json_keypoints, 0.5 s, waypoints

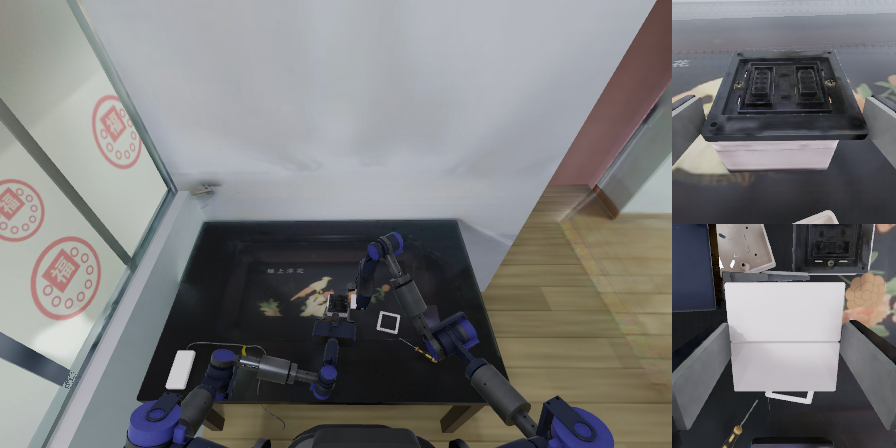R 544 -28 199, 1 14 -99, 100 -8 0, 59. L 562 57 77, 92 -8 -37, -9 -100 0, 84. Camera -83 25 1316, 67 3 -74, 1 -100 -3
{"right": {"points": [543.0, -44.7, 317.4, 504.8, -24.9, 198.7, 583.1, -31.0, 198.5]}, "left": {"points": [450.7, 66.7, 122.2, 556.8, 4.8, 77.3, 566.3, 108.5, 77.5]}}

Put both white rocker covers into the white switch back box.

{"right": {"points": [541.6, -53.3, 327.4, 511.1, -33.9, 208.4, 576.0, -39.2, 208.7]}, "left": {"points": [457.0, 68.4, 123.1, 564.1, 14.9, 78.0, 571.8, 103.0, 78.5]}}
